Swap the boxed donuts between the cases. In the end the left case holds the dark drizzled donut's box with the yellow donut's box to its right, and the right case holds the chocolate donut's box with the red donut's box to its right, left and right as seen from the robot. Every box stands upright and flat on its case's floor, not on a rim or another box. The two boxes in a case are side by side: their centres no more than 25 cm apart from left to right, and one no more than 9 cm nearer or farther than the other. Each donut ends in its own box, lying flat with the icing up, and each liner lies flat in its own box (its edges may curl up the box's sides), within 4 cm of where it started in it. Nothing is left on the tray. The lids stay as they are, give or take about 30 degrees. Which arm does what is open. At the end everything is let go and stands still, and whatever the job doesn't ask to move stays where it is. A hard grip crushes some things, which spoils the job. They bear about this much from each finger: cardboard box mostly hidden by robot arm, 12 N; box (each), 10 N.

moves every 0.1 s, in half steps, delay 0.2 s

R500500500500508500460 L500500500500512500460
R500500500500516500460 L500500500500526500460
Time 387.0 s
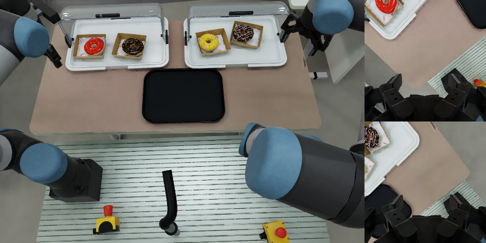C566 R592670391499600501577502436085 L390673383497600497577500436085

R500500500500532500460 L500500500498550499460
R500500500500542500460 L500500500498564499460
R500500500499552502462 L500500500496580498462
R498500499499556502470 L498502499497586496469
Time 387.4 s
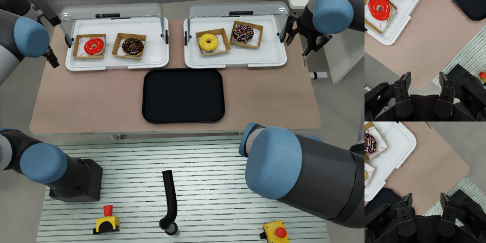C566 R592670391499600502568502427048 L390673383497600498562500421048

R498500499499554502482 L499502497497584496481
R499502497500550500500 L499502497499578497500
R501502498500538500500 L499502497498558499500
R501502498500530500500 L499504497498544499500
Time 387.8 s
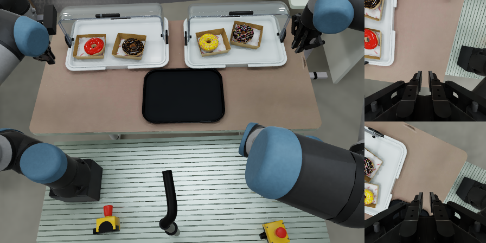C566 R592669391499600502539502408014 L390672383498600498514498401014

R498502499499514502500 L499504497497522501500
R498502499499506502500 L499502497500510500500
hold
hold
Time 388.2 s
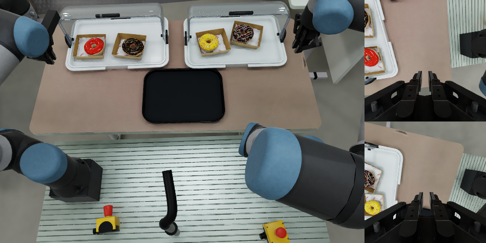C566 R592669391499600502524502403014 L390672383498600498488497401013

L499504497
L499504497
hold
hold
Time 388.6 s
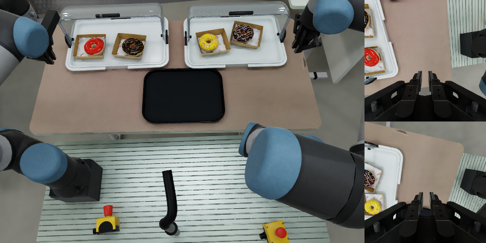C566 R592669391499600502524502403014 L390672383498600498488498401013

hold
L503504504
L508510517502500501500
L516522536506500501500
L525534554509500500500
L535544567511502501500
L542554580513502500500
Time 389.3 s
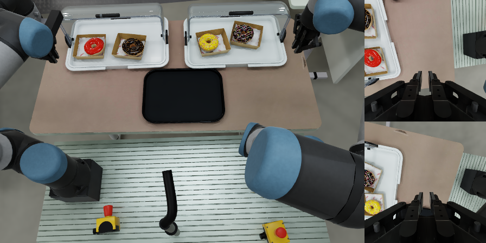C566 R592670391499600502524502403014 L392674386498600499488499401013

L548562587517502501500
L550570590518500500500
L556574588520500500500
L558580587521500499500
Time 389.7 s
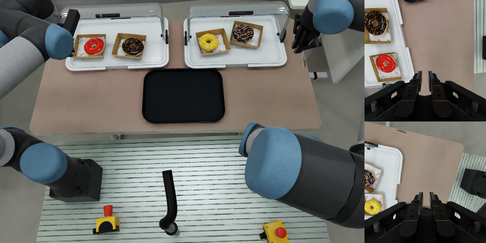C566 R592670391499600502524502403014 L400685401498600509487509401013

L559582581521502497500
L555584575521502497500
L555582566521500497500
L553578556520500496500
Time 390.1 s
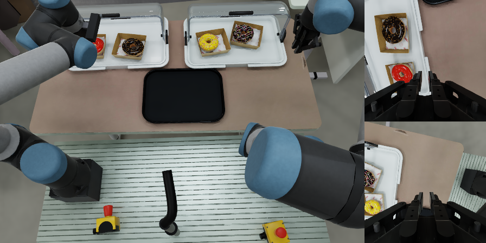C566 R592670391499600502524502403014 L411699417499597523487522403013

L548574547520500496500
L542568538518500495500
L537562529517498497500
L534552523515500496500
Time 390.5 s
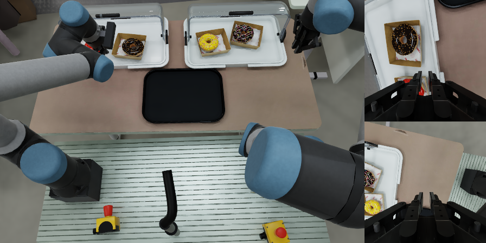C566 R592670391499600502523502403014 L420713428502594535488535407013

L528544515512500497500
L521536512511500496500
L514526507508498497500
L507516503
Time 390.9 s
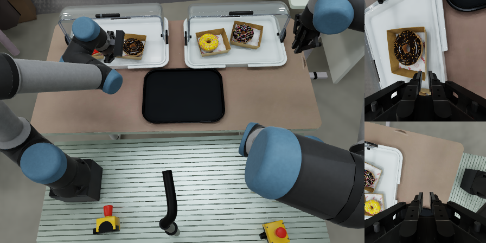C566 R592670391499600502523502403014 L425722431504590543489544411013

L504508502
L500504500
hold
hold
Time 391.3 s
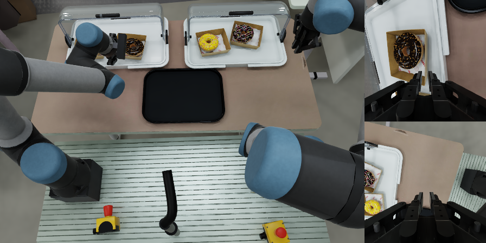C566 R592670391499600502523502403014 L427725432505588547490547412013

hold
R500502504
R499508517503500499500
R494518537505500498500
R489530557508500497500
R481540573512500499500
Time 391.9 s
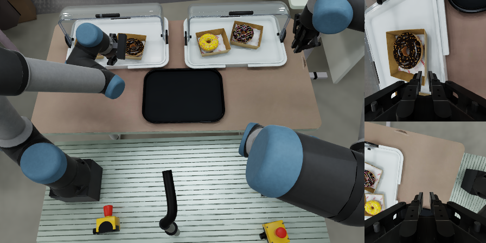C566 R592670392499600502523502403014 L427725432505588547490547412013

R471550584513502500500
R461558592515502501500
R449568598517500501500
R439574597519500502500
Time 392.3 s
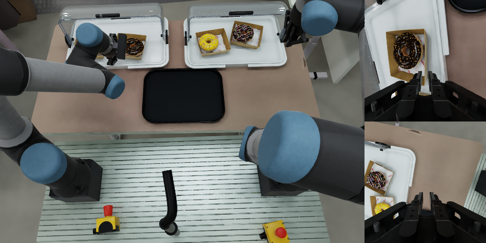C566 R588678406500600510522509403014 L427725432505588547490547412013

R425578593521500503500
R416582584520500505500
R405584575519500507500
R399584563518500509500
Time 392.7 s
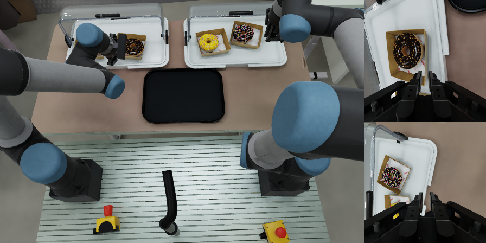C566 R576692424498598521522521405014 L427725432505588547490547412013

R395582550517500510500
R397578535517498510500
R399574523516498512500
R405566513515498511500
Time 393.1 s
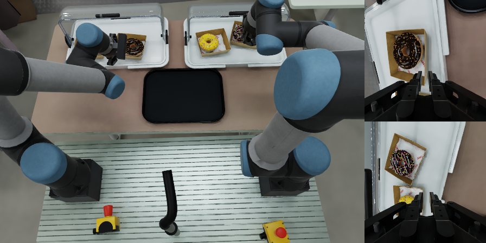C566 R561706434494595531520532407014 L427725432505588547490547412013

R413558505513498510500
R426548498511498510500
R438540495509498509500
R452530493506498507500
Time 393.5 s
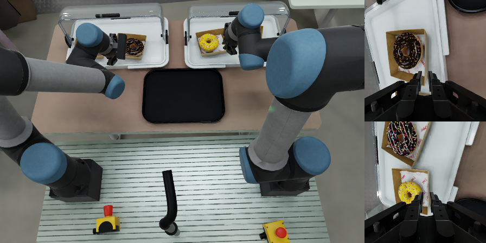C566 R542720437486590541518543412014 L427725432505588547490547412013

R469518494
R486506498
hold
hold
